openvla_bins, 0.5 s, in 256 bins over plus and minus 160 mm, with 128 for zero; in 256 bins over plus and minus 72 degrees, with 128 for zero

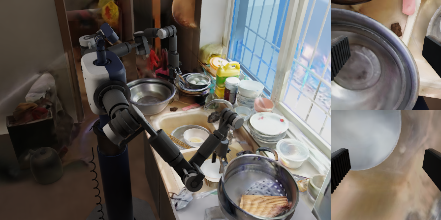R 269 299 1677, -3 84 54, 35 51 -78, 74. L 58 -195 2092, 5 83 56, 47 48 -74, 74. Camera 1358, 0 -83 -56

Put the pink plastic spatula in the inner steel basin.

128 128 128 128 128 128 254 174 190 132 133 128 120 251
